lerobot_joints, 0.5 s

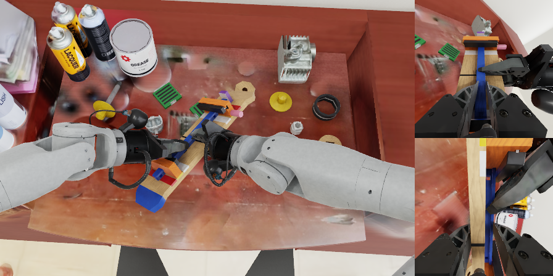R joints -157 49 139 -116 14 8 10, 439 37 132, 40 66 -64, 41 49 77, 31. L joints 154 26 -135 -115 -131 22 -6, 420 64 146, 30 -76 -58, -40 -65 64, 18. Camera 103 -12 972, 38 2 -93, 6 -100 0
{"right_j1.pos": -156.6, "right_j2.pos": 49.0, "right_j3.pos": 139.1, "right_j4.pos": -116.0, "right_j5.pos": 13.8, "right_j6.pos": 7.9, "right_j7.pos": 9.5, "right_grip.pos": 37, "left_j1.pos": 154.3, "left_j2.pos": 25.8, "left_j3.pos": -134.6, "left_j4.pos": -114.6, "left_j5.pos": -131.0, "left_j6.pos": 21.6, "left_j7.pos": -6.3, "left_grip.pos": 22}

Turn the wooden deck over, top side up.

{"right_j1.pos": -156.6, "right_j2.pos": 48.8, "right_j3.pos": 138.9, "right_j4.pos": -116.0, "right_j5.pos": 13.6, "right_j6.pos": 7.8, "right_j7.pos": 9.4, "right_grip.pos": 0, "left_j1.pos": 154.2, "left_j2.pos": 25.9, "left_j3.pos": -134.7, "left_j4.pos": -114.5, "left_j5.pos": -131.0, "left_j6.pos": 21.6, "left_j7.pos": -6.4, "left_grip.pos": 35}
